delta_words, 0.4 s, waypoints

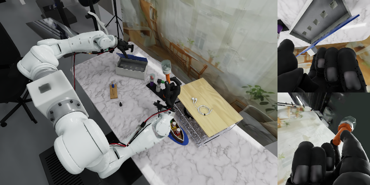R 151 559 494, -24 -94 25, -62 -5 -79, 15, tips 6 -129 191, 20 -143 182, 11 -119 114, 15 -111 103, 21 -115 96. L -88 744 924, 28 94 -20, 46 5 89, 60, tips -48 119 204, -38 186 204, -11 118 119, -7 114 105, 2 117 92. Camera 964, 0 80 60, 100 0 0

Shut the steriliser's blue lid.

R down 9 away 1 tipnear 7 tipright 10 close 15t500500500i500500500r500500500l500500500 L left 10 down 26 near 36 cw 1 open 2t501500500i501499500l500500500
